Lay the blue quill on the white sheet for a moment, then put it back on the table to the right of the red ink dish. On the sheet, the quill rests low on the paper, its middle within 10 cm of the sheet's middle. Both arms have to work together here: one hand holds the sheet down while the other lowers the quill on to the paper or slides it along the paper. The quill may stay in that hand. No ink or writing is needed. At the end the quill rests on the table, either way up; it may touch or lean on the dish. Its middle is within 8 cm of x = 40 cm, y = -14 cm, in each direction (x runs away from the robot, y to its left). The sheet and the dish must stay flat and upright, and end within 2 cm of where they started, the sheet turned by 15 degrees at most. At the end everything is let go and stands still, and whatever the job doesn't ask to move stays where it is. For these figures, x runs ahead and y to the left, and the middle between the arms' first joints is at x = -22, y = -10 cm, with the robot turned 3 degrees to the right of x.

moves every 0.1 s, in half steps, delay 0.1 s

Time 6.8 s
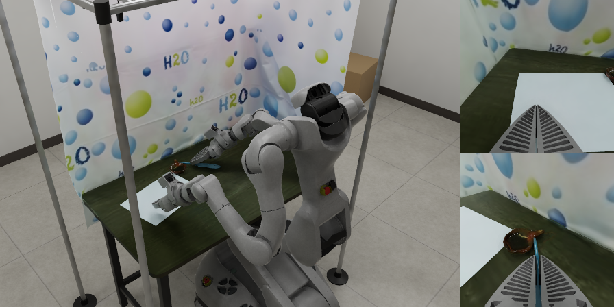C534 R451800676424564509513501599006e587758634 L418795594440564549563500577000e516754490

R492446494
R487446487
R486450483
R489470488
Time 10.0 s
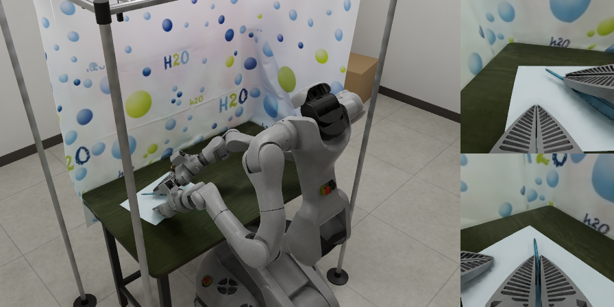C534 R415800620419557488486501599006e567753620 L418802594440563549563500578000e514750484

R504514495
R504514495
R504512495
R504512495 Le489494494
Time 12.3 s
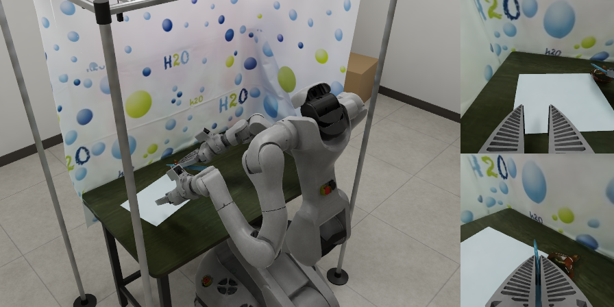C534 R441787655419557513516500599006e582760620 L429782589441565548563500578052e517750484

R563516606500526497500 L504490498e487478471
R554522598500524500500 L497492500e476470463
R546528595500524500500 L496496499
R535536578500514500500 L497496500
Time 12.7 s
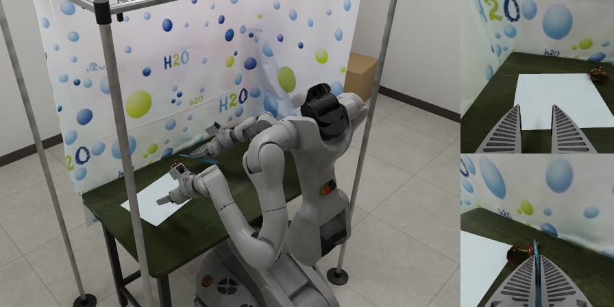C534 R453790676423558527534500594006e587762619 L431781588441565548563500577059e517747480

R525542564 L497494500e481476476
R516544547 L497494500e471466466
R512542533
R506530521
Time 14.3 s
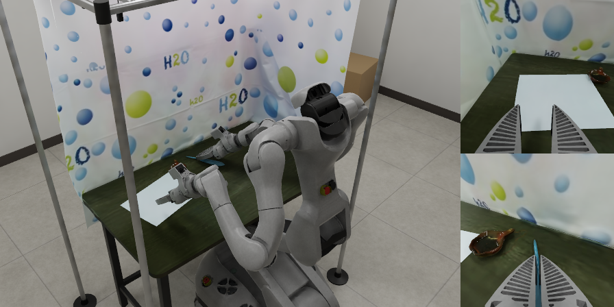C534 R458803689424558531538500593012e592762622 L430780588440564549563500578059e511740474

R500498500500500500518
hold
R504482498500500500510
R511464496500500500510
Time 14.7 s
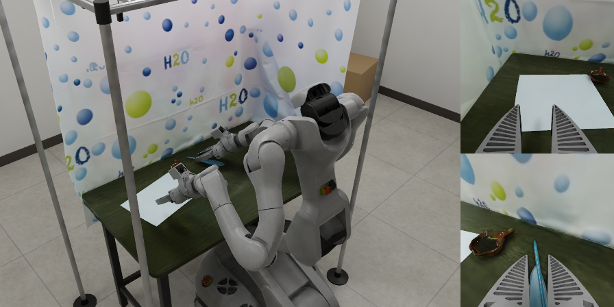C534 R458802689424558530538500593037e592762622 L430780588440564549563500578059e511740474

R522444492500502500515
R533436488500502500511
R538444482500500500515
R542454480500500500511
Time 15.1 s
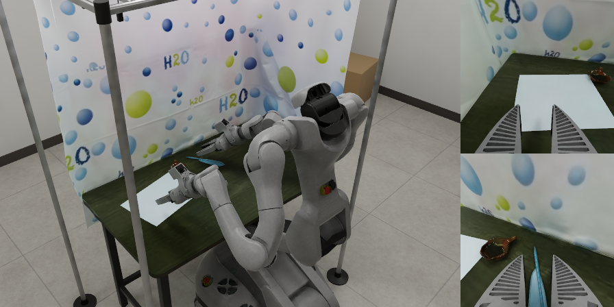C534 R461792688424558531538500593052e592762622 L430780588440564549563500578059e511740474

R537468484498500499515
R533476485498500499511
R519488492500500500506
R508500496e509500505
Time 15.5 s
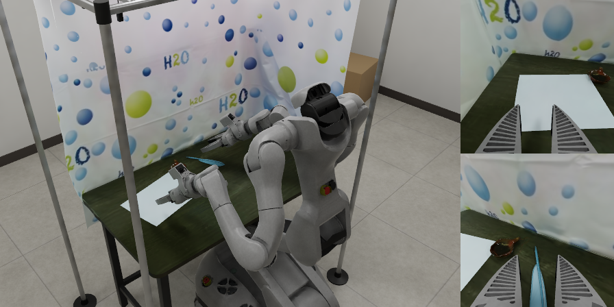C534 R468783685424557531538500593070e595763621 L430780588440564549563500578059e511740474

R504504498
hold
hold
hold
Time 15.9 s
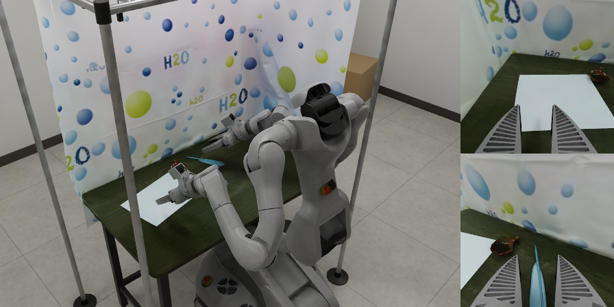C534 R469784685424558531538500593071e596763621 L430780588440564549563500578059e511740474

hold
hold
hold
hold
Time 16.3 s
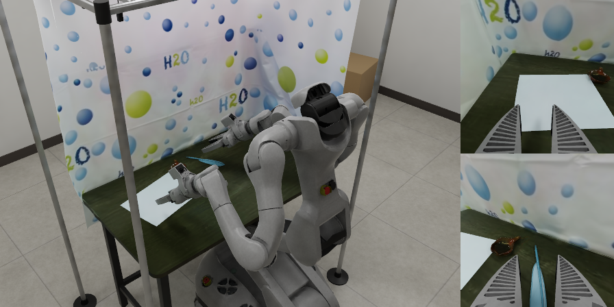C534 R469784684424558531538500593071e596763621 L430780588440564549563500578059e511740474

hold
hold
hold
hold
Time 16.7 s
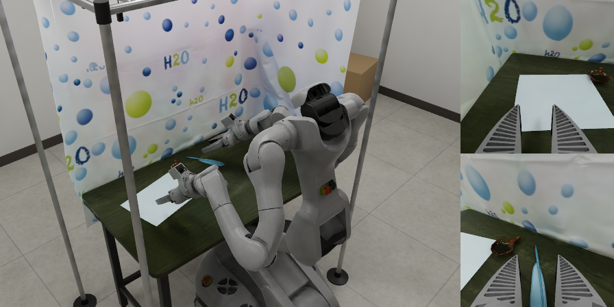C534 R469784684424558531538500593071e596763621 L430780588440564549563500578059e511740474

hold
hold
hold
hold
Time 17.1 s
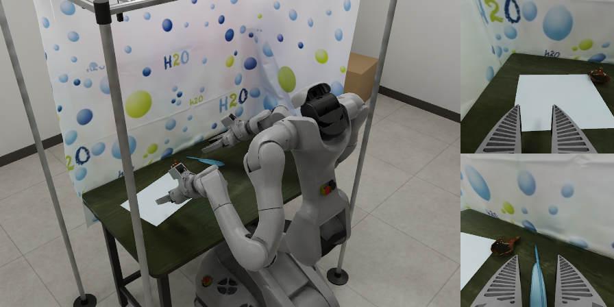C534 R469784684424558531538500593071e596763621 L430780588440564549563500578059e511740474

done
